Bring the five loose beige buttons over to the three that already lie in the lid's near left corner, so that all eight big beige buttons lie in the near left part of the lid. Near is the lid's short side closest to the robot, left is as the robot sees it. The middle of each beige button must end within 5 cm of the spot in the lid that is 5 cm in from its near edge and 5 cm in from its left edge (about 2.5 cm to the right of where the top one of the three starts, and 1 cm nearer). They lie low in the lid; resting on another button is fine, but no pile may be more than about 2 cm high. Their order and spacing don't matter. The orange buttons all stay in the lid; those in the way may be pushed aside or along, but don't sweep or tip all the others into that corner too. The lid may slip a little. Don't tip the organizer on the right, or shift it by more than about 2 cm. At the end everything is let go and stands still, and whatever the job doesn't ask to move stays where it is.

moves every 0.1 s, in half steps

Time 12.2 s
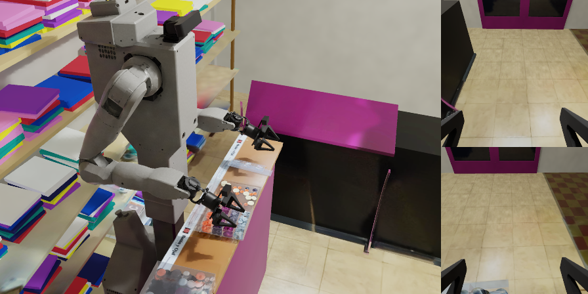C535 R517795556586538465463498407089e372781620 L563791674588536467466499406090e412782724

R499500504495492504460
R503496509492484507460
R502494516488474513465
R502494523483468517486
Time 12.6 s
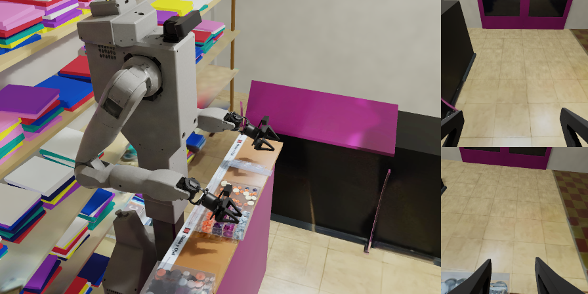C535 R517797559586543474475491404040e369780611 L563791674588536467466499406090e412782724

R503490531481466518500
R502490535481466518500
R503490544482466515500
R502492548482466515500
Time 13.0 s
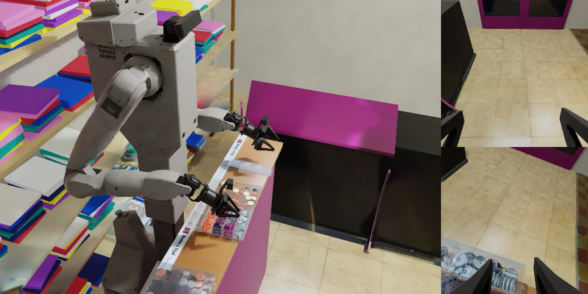C535 R517798567584553489501478403039e365777593 L563791674588536467466499406090e412782724

R504490552483468517500
R505488556483466517500
R507486559482466515500
R506486557481466513500
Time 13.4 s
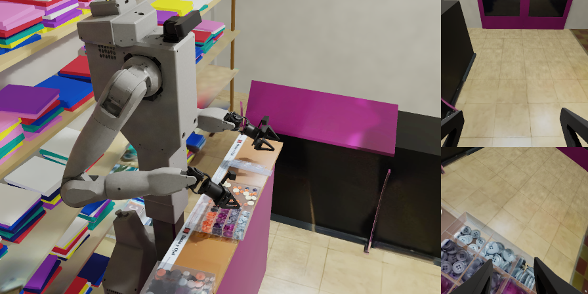C535 R516798579577564502527469409039e367774575 L563791674588536467466499406090e412782724

R505486562482466515500
R506486564482466515500
R510482562481468513500e561494427
R511482560481468513500e570496434
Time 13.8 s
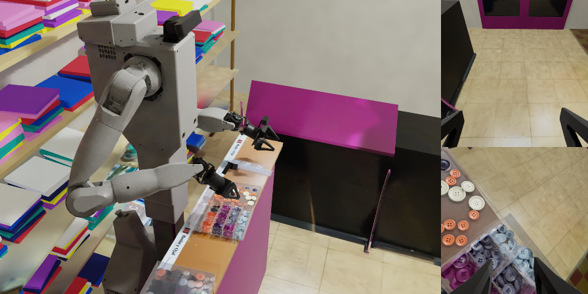C535 R516799593566574511553465423039e376772559 L563791674588536467466499406090e412782724

R510482564483468512500
R510482564483466512500
R512484562481466513500
R514484569481468513500e576548545
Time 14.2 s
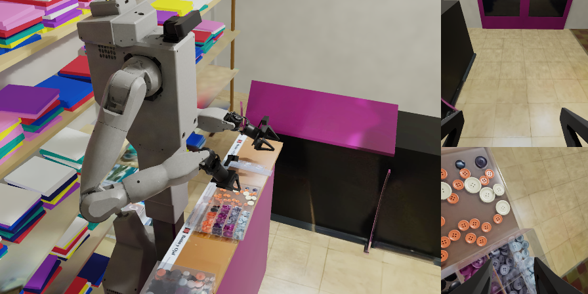C535 R515798605554583515572464441039e389774555 L563791674588536467466499406090e412782724

R507490589487464517500e586536526
R514486574486466516500
R520494556483466512500
R520502548479466514500e600510494
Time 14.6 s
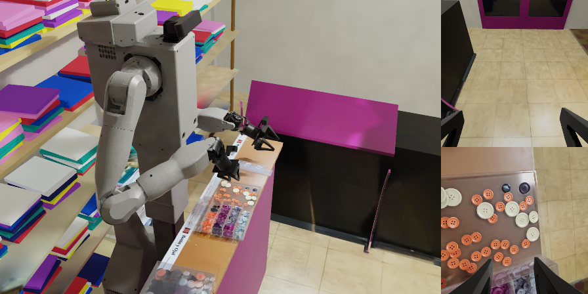C535 R515799619538591518588470463039e404778557 L563791674588536467466499406090e412782724

R514516550479462518500e593514511
R517516553484464514500
R516516543485468512500
R513520529484468514500
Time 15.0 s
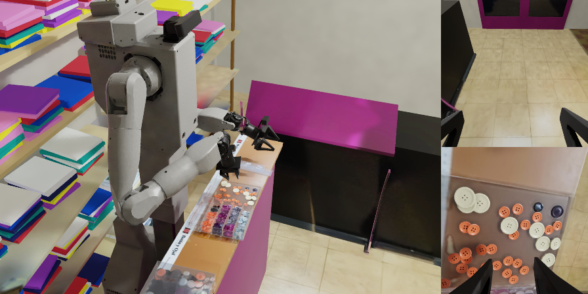C535 R514805629520597514598481490039e419779557 L563791674588536467466499406090e412782724

R516508514492482507500e538506518
R518506508491482505500e534506518
R508516516490476508500
R494520524492478513500
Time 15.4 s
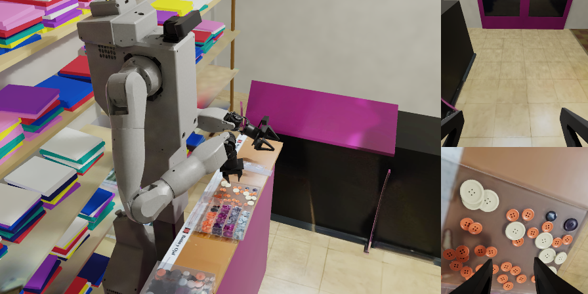C535 R514810631511599509599488506039e426779558 L563791674588536467466499406090e412782724

R509510507492484507500
R515504501491482505500
R510506505492482507500e554480478
R506506506494486506500e553476475
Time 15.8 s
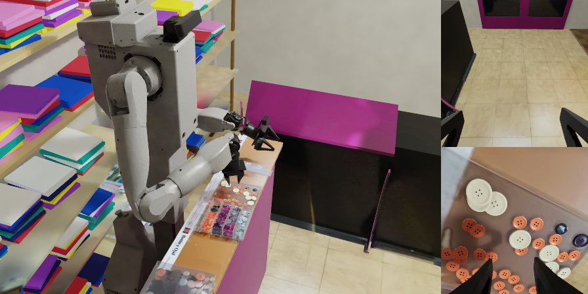C535 R514814633504600505598495518039e433778557 L563791674588536467466499406090e412782724

R512500498493486505500
R517502489491488503500
R508506497493488505500e546476479
R502502506497492503500e536480481
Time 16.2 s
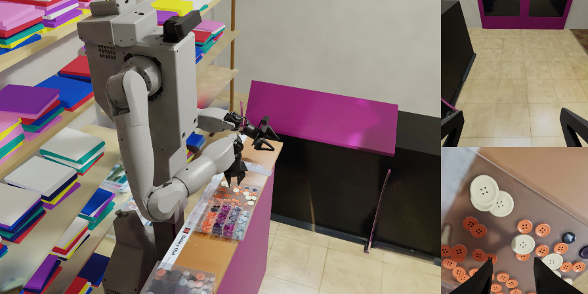C535 R514816632498600501596502527039e440775554 L563791674588536467466499406090e412782724

R511490500
R519488493
R507494502
R501496504
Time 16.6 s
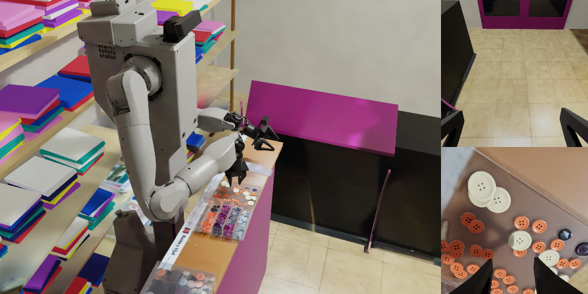C535 R516815631499600501596501526039e442773553 L563791674588536467466499406090e412782724

R502496506
R502496506
R504494505
R502496506
R502496506
R502496506
R502494506
R502494506
R503496503
R503496503
R501496504
R501496504
R503496503
R503496503
R501496504
R501496504
R503496503
R503496503
R501496504
R501496504
R508506505
R511514507
R511516507e523488492
R508512510e529482485
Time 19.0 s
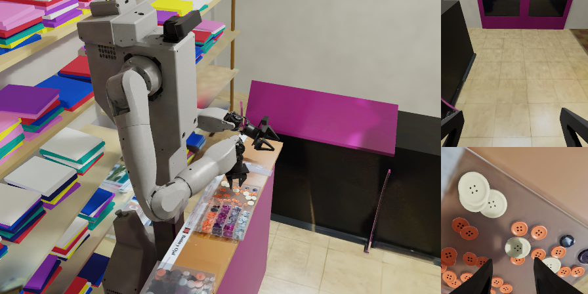C535 R516819633498600501596501527039e443773552 L563791674588536467466499406090e412782724

R511500502
R521496494
R508506497
R501514502e514486486
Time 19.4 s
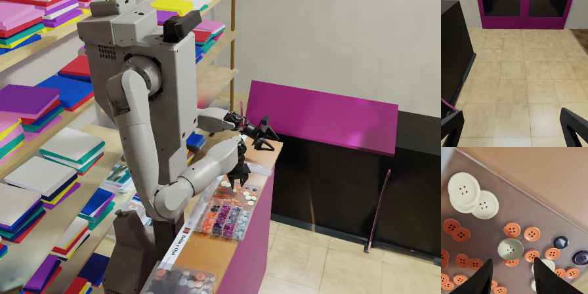C535 R518820633500600501596500527039e446771551 L563791674588536467466499406090e412782724

R501512502e520482484
R505502496
R517490494
R508492499
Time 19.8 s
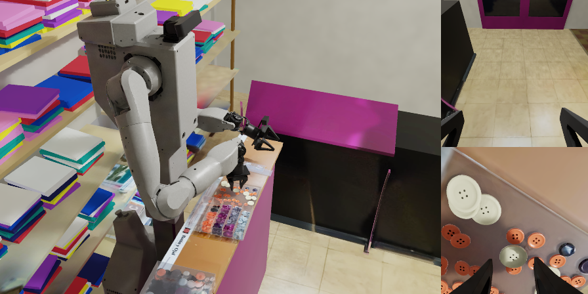C535 R518821632499600501596501527039e447769550 L563791674588536467466499406090e412782724

R503496501
R503496501
R503496501
R501496504
R501496502
R503498501
hold
hold
R503496501
R501496502
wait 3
R501502502
R499506503
R497512503
R497516503e508494493
R499512503e512490491
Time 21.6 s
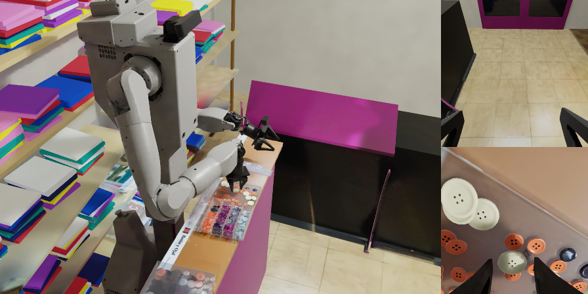C535 R517824633500600501596500527039e448769549 L563791674588536467466499406090e412782724

R500508500
R509504495
R503510497
R499512498
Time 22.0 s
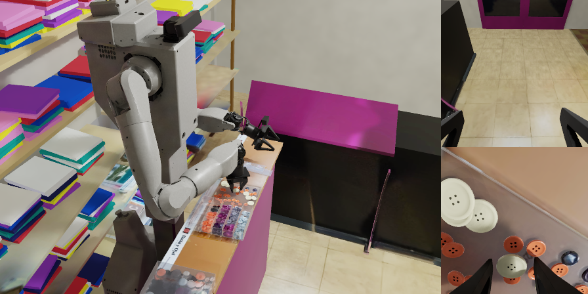C535 R518824633500600500596500527039e449768549 L563791674588536467466499406090e412782724

R500514500e505494496
R500516500e507494495
R500500500
R500500500
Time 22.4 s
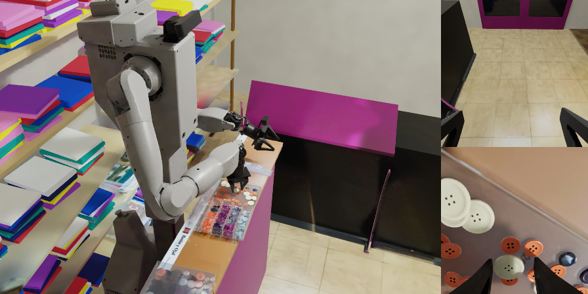C535 R519825633500600501596500527039e450767548 L563791674588536467466499406090e412782724

R496502501
R494504502
R496504501501498502478
R496504501501498502478
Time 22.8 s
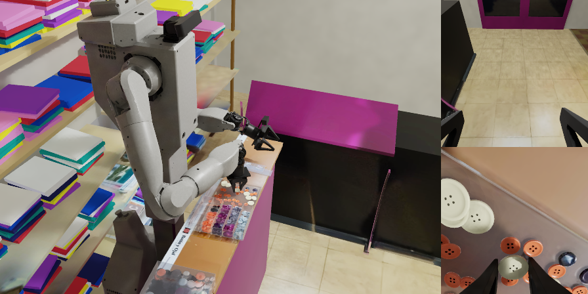C535 R519825633500600501596499527027e450767548 L563791674588536467466499406090e412782724

R496504501501500502489
R496504499500500500491
R498504501500500500492
R498502501500500500492
R498496501
R497492499
R496484499
R496476499
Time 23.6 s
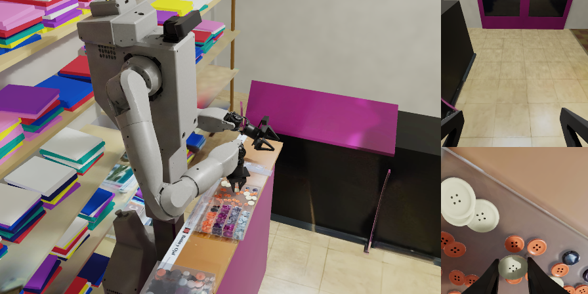C535 R518824633500600500596500527026e450767548 L563791674588536467466499406090e412782724

R500480500
R503492501
hold
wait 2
R484488508501488502490
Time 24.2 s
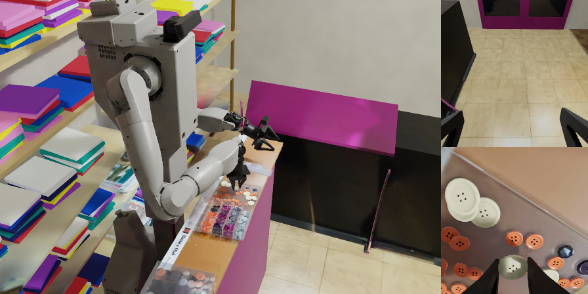C535 R518821633500600501596500528026e451766547 L563791674588536467466499406090e412782724

R469474515501474502490
R452478526501466502490
R446488532500468500490e516480486
R457498522500480500490e520480484
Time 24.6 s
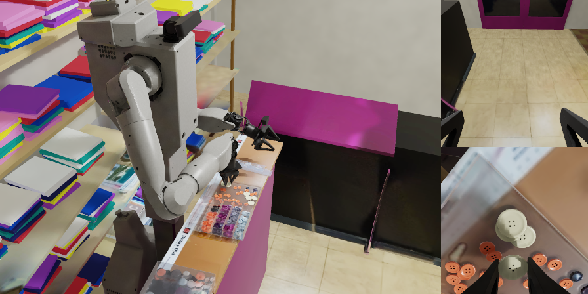C535 R506820639497600500588502548026e452764545 L563791674588536467466499406090e412782724

R463494520499480498490
R469490520501478496490
R461496522501478497490
R463504522502478499490e518488496
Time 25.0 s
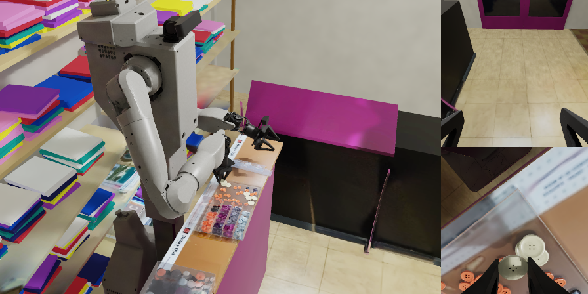C535 R500819643499600500580501559026e454762544 L563791674588536467466499406090e412782724

R471510519500478500490e520488497
R481506511498480501490
R502496510501488497490
R499504509501486497490
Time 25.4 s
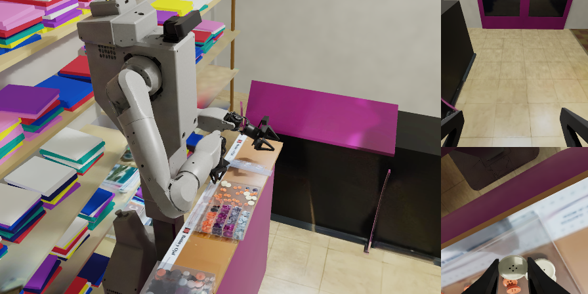C535 R496821644498600500574502567026e456761544 L563791674588536467466499406090e412782724

R494512506502484499490
R496514506502482499490
R498512505500484500490
R501512502500492500490
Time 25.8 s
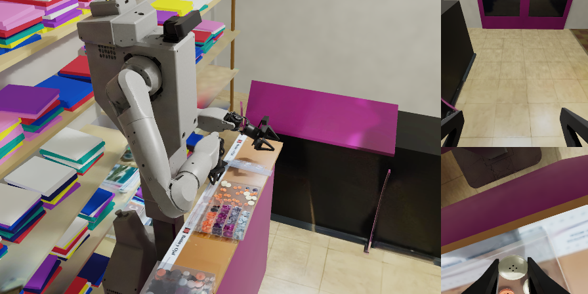C535 R494823646498600500565501576026e456761544 L563791674588536467466499406090e412782724

R503512503
R501508504500498500514e488512507
R499504503500498500510e488512507
R498502505500500500507
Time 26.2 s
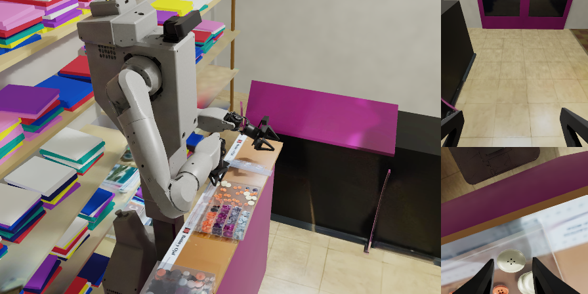C535 R496824646500600500564500577036e456762544 L563791674588536467466499406090e412782724

R493504505
R495500504
R497500503
R497500503
R497500503
R497500503
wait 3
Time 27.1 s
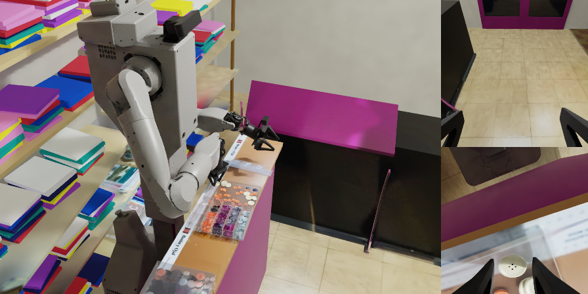C535 R495824646499600500564500577036e455762545 L563791674588536467466499406090e412782724

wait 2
R500488500
R500474500
R519466489502496499492
R536460481502490499492
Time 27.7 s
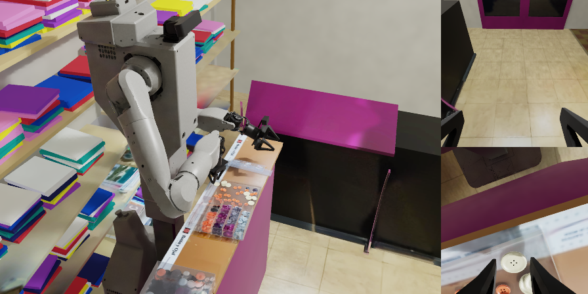C535 R495820646498600501562501579030e456761544 L563791674588536467466499406090e412782724

R560472466499490496500
R571488455499494496500
R558498460499496498500
R557502458497496499500
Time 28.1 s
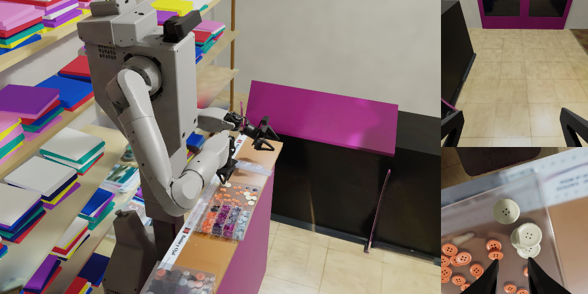C535 R506817640499600501557500582027e460757541 L563791674588536467466499406090e412782724

R562500459500492500500
R557498464499494498500
R563498458499496496500
R563498458499494498500
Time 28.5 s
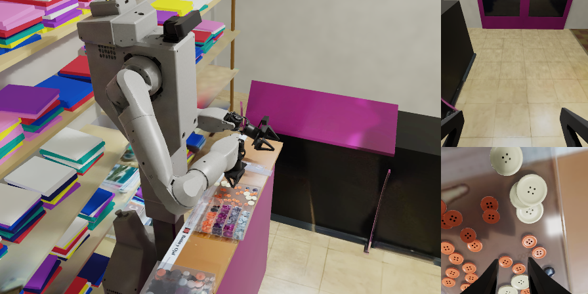C535 R516818634499600501552500585027e462753539 L563791674588536467466499406090e412782724

R557500463500496500500
R562498459499496498500
R560498461499494498500e524470489
R557498463497494499500e524472491
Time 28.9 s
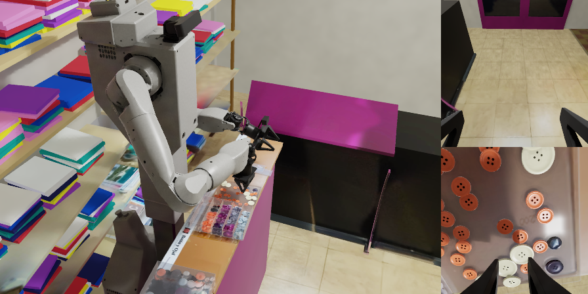C535 R527818627498600501549500587027e465749537 L563791674588536467466499406090e412782724

R552496466499494498500
R541498477500494500500
R531502480500496500500
R524500485
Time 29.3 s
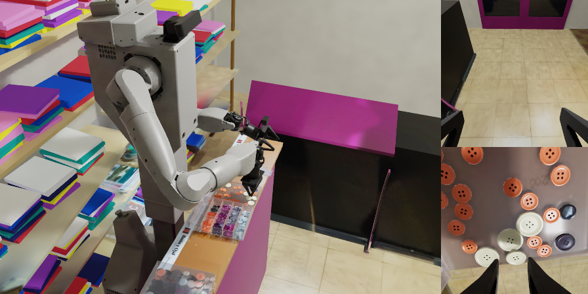C535 R534819621498600500546501589027e467747537 L563791674588536467466499406090e412782724

R516504492501494497500
R511508496502492499500
R511510494500494500500
R509512495
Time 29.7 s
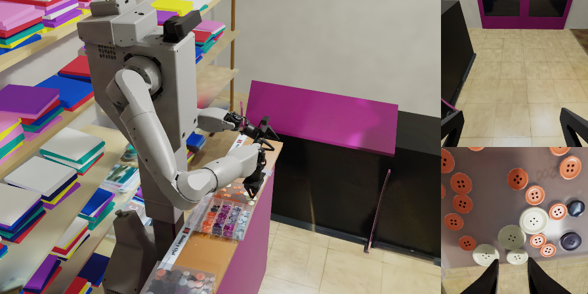C535 R535821621498600501542500591027e468746537 L563791674588536467466499406090e412782724

R506512500
R504512501
R503510501
R504504499
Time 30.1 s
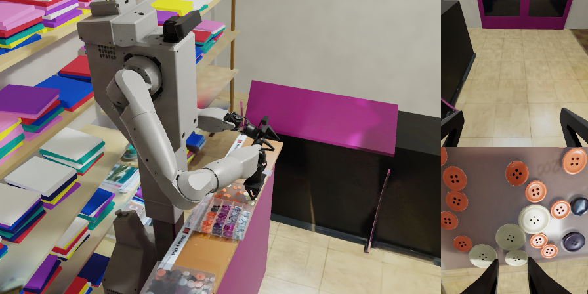C535 R536822620499600500542500591027e468747537 L563791674588536467466499406090e412782724

hold
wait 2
R505502502
R506504504
R504510505
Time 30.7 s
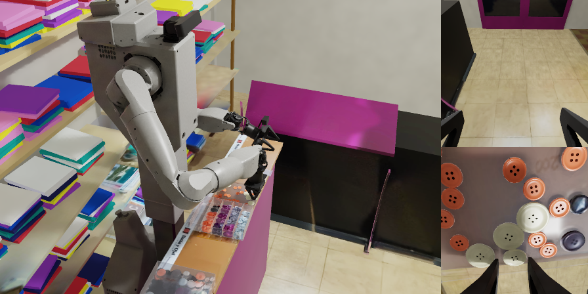C535 R537823621499600500542500591027e468747538 L563791674588536467466499406090e412782724

R503514503
R500514500
R497512499e489514506
R498506501500500500484e489514504
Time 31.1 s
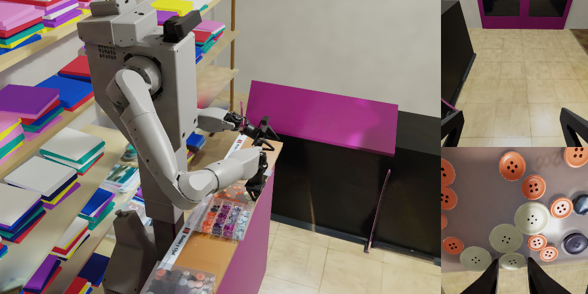C535 R538825621500600501542500591024e468748539 L563791674588536467466499406090e412782724

R494506502500500500484
R496504499500500500491
R497504499500500500491
R496502499500500500491
R496496499
R497490499
R497482499
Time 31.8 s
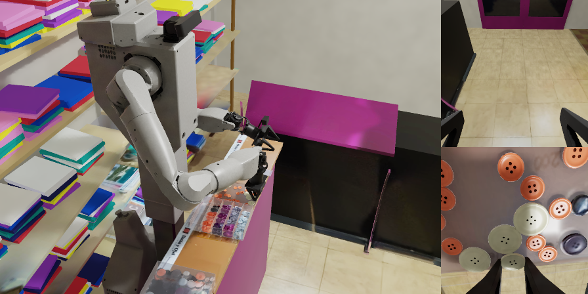C535 R538824621500600500542500591021e468749539 L563791674588536467466499406090e412782724

R497474499
R500482500
R501494496
R502496495
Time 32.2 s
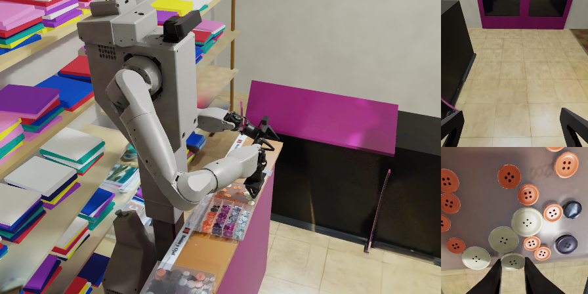C535 R537822622500600501541499591021e467749539 L563791674588536467466499406090e412782724

R502496495
R502498495
R502498495
R501496496
R501496496
R502498495
R502498495
R503496497
R501496497
R501498497
R501498497
R501498496
hold
R501498497
R501498497
hold
hold
R501498497
R501498497
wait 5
R480488509500510500490
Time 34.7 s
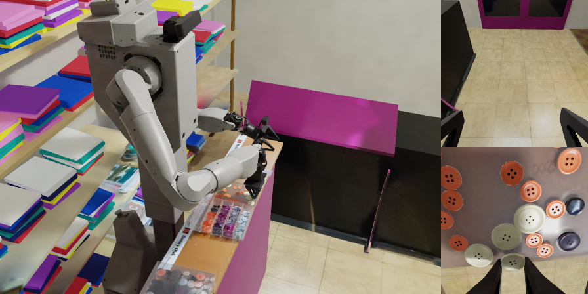C535 R537821621500600500543500590021e467748538 L563791674588536467466499406090e412782724

R461474516500520500490
R442482527501520502490
R429500532501516502490
R422512532501512502490
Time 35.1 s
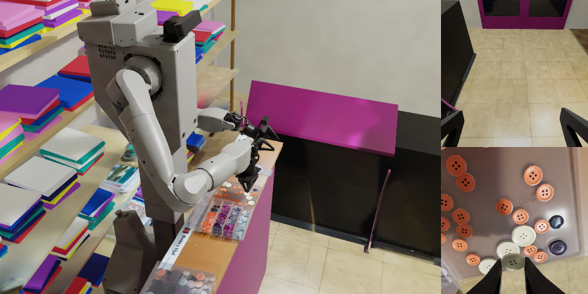C535 R528817626501600500556500583021e464750537 L563791674588536467466499406090e412782724

R422510530501514502490
R427504528501516502490e478512497
R432502529501514502490e482508498
R432502529500514500490
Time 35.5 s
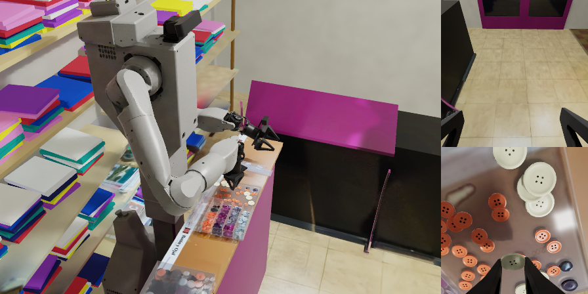C535 R514818631500600500565500576021e459753537 L563791674588536467466499406090e412782724

R436500528499514498490
R434504528501512502490
R452506520501508504490
R468508516502508499490
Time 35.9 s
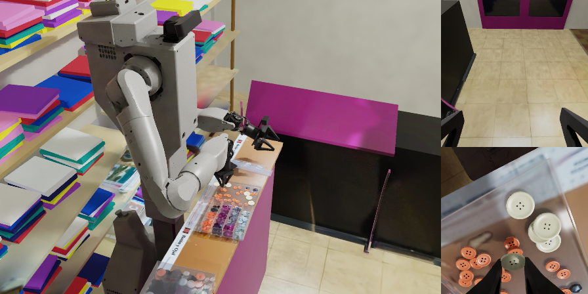C535 R503818635499600500571501571021e456756538 L563791674588536467466499406090e412782724

R471510513501512497490
R469510513500512500490
R467512514501508502490
R479508512
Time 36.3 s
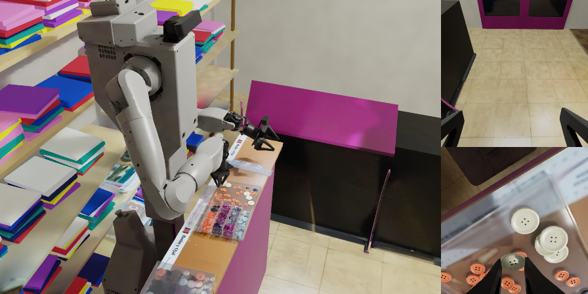C535 R499820637500600500576500565021e453758538 L563791674588536467466499406090e412782724

R486508507500508500490
R489512506500514500490
R488516507501514502490
R490512508500508500490
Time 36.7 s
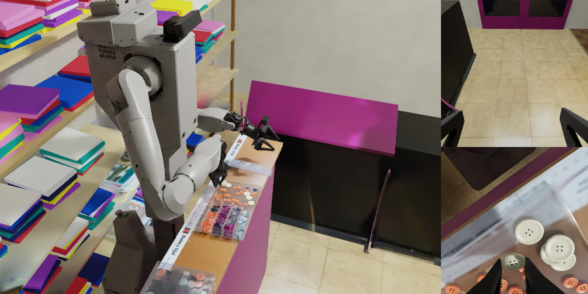C535 R497821637499600500581501559021e451759539 L563791674588536467466499406090e412782724

R496512506
R499514503
R499512503
R497506503502500499520
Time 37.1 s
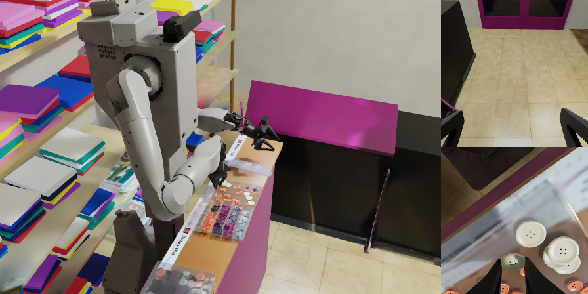C535 R497822637500600500582500558024e451760539 L563791674588536467466499406090e412782724

R498504505502500499520
R495504504501500502514
R497502503
R499502503
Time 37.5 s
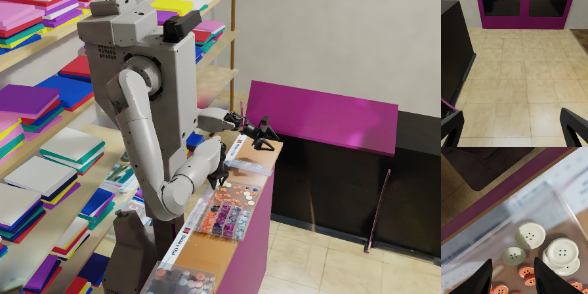C535 R497823637500600500582500557039e450760539 L563791674588536467466499406090e412782724

R499502503
R499502503
R499502503
R497502503
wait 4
R500486500
R500474500
